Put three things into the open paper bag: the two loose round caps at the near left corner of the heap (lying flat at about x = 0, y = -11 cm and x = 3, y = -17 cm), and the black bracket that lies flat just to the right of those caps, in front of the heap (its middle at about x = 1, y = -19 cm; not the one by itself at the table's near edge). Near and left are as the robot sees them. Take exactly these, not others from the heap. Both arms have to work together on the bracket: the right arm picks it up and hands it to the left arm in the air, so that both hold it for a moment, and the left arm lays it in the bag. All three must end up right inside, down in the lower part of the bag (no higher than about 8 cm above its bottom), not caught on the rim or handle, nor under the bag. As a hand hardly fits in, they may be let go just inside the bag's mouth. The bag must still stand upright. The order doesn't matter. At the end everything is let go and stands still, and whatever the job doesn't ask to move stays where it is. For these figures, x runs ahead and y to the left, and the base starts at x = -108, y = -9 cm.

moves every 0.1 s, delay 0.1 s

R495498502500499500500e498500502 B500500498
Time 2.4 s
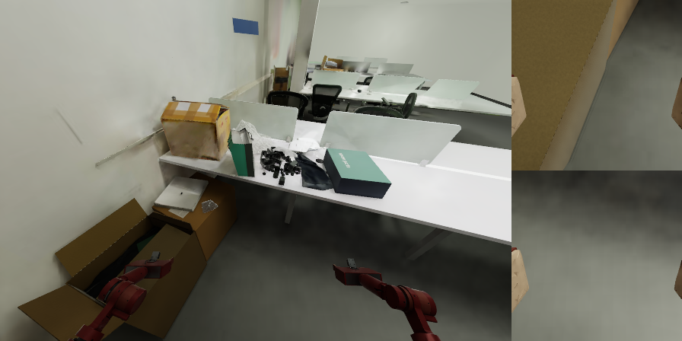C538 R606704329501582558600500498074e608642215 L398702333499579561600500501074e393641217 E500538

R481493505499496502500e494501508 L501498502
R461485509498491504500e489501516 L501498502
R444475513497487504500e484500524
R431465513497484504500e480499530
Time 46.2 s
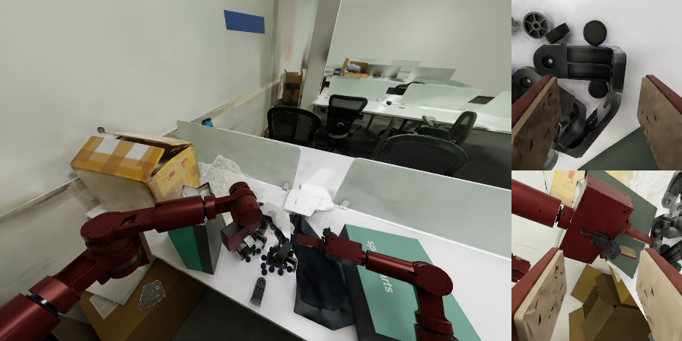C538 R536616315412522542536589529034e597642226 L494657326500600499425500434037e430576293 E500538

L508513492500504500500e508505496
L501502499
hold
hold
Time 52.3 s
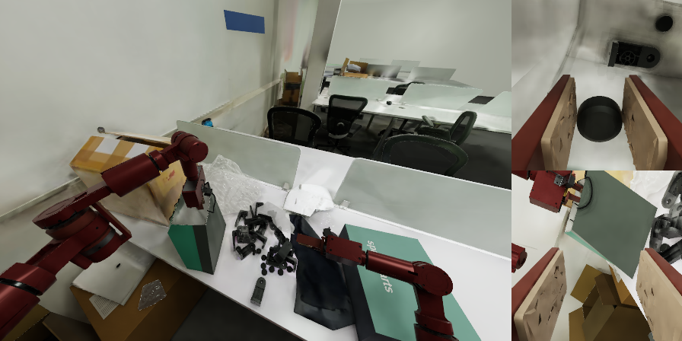C538 R536616315412522542536589529034e597642226 L448633356500600499511499401021e408571298 E500538

hold
hold
hold
hold
L500500500500500500516
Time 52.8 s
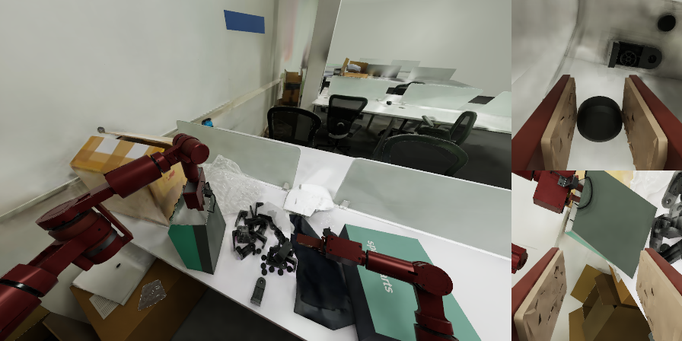C538 R536616315412522542536589529034e597642226 L448634356500600499512499401022e409571298 E500538

L500499500501500500516
L500499500501500500507
hold
hold
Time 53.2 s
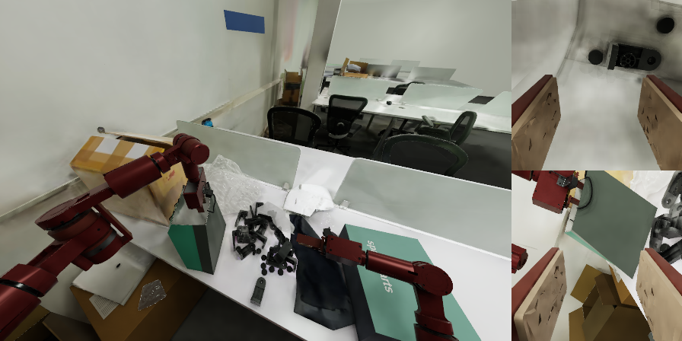C538 R536616315412522542536589529034e597642226 L449634356501600500511500401038e409571298 E500538

hold
hold
L497483498499500496500e488494501
L489441493499502486500e459481502
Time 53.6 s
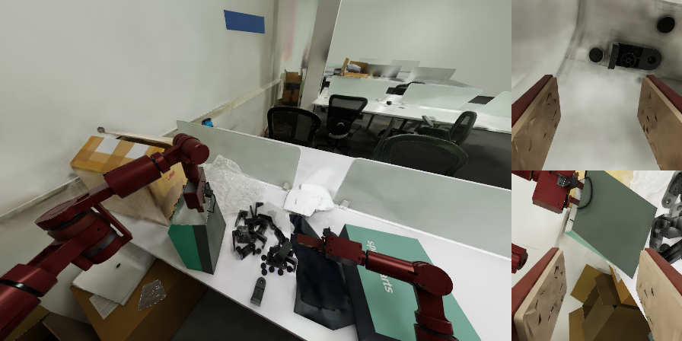C538 R536616315412522542536589529034e597642226 L448632356502600499511499401038e406570298 E500538

L479408487502505479500e438474499
L479421487504506484500e449479495
L487466494502502493500e478490497
L497494499
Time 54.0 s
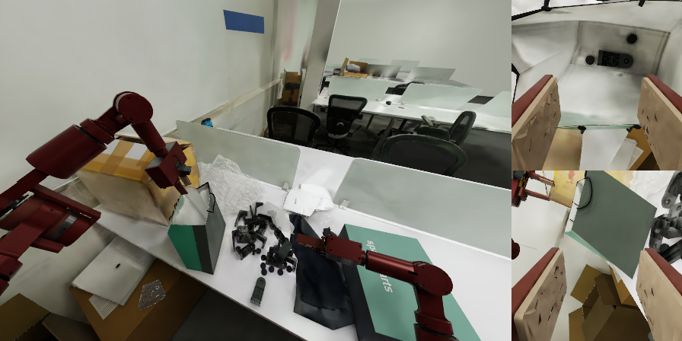C538 R536616315412522542536589529034e597642226 L441603352524597501505500400038e389563298 E500538

hold
hold
hold
hold
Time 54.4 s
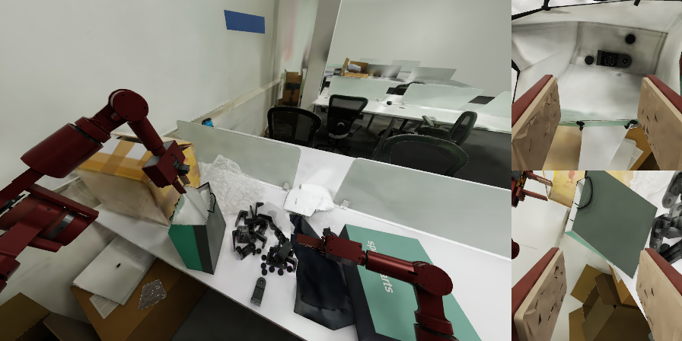C538 R536616315412522542536589529034e597642226 L441602352525597501505500400038e388563298 E500538

hold
hold
hold
hold
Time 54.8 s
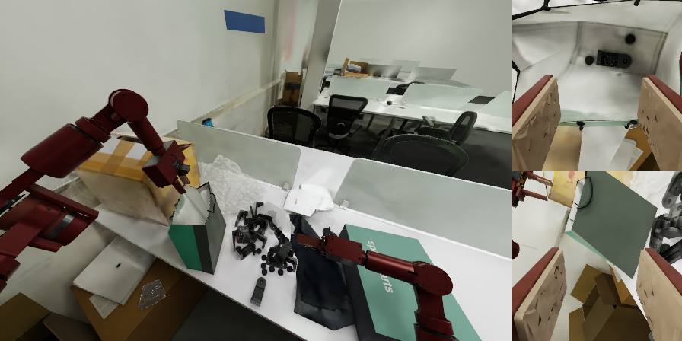C538 R536616315412522542536589529034e597642226 L441602352525597501505500400038e388563298 E500538

hold
hold
hold
hold
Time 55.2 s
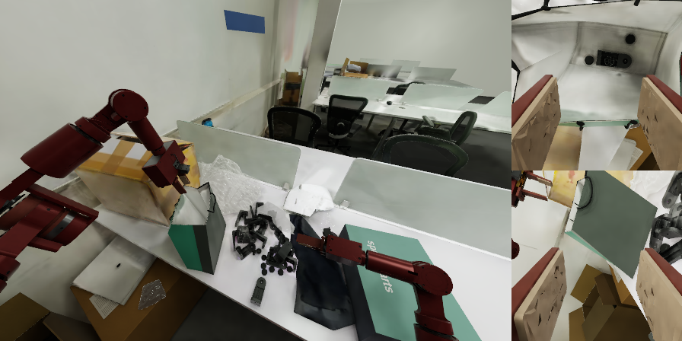C538 R536616315412522542536589529034e597642226 L441602352525597501505500400038e388563298 E500538

done
